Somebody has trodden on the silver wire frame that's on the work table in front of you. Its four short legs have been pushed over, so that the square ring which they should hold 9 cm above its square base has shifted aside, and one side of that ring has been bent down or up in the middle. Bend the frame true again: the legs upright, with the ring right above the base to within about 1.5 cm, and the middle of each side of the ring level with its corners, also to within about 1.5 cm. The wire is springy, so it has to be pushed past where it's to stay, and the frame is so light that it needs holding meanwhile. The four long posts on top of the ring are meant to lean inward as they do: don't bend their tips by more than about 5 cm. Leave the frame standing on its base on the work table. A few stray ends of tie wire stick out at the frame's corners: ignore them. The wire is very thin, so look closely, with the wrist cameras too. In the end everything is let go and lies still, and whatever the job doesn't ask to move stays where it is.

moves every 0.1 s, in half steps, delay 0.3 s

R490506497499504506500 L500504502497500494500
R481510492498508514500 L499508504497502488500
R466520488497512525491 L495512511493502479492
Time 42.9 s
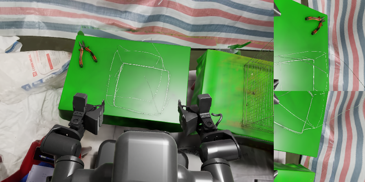C572 R561755325487556582599501514105e573753210 L448760327513559580598502483105e429754216

R458526485498516531491e452488456 L494516513493502475492
R451530480496516533487e483480448 L492516515493502473489e484500516
R459534477492516531492 L492518513491502473493e474498515
R459536479492516531490 L482518514491500475491
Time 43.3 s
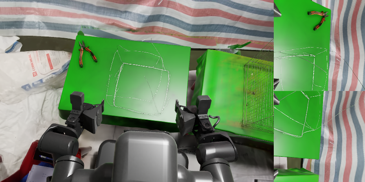C572 R553758324485553583598519505097e566752204 L449763329525560576597485480097e430755218

R455532479494516531493 L488518516491502473494
R453534478494516531490e502472451 L494518513491502473491
R451534478494516533493e501474456 L492518513491502473494e474494515
R449536476494514531489 L494516513491504473491e463490511
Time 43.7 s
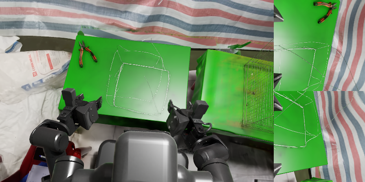C572 R546762321484553584593537494086e563748196 L448766331537559572592468479088e427754221

R449534476494514531492 L488520514491502473493
R449532478494516533489e497480472 L494518513491502473491
R451532478494516533493e503482477 L494518513491502473494e467490512
R449534476494514531490 L494516515491504473491e455484510
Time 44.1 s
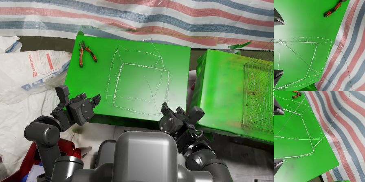C572 R538767318482551584581556483075e562743188 L448769333550555567584449479078e423754224

R449532478494514531493 L491524511491504473493
R449530480494514533490e497492490 L497522510490504471491
R449530480494514533493e503494494 L498520512491502473494
R449530482494514531490 L498516514491504473491e464484519
